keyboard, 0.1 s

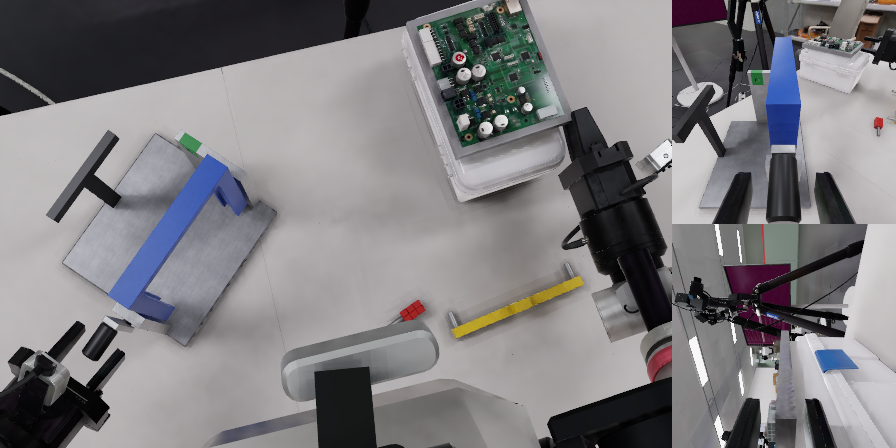R 305 1032 313, -32 1 95, -1 100 -1, 28. L -274 960 27, 51 37 78, 84 0 -55, 43. Camera 1177, 0 98 17, 100 0 0

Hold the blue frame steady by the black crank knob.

R> a1 w2 x4 L> d1 f1 w1 x5
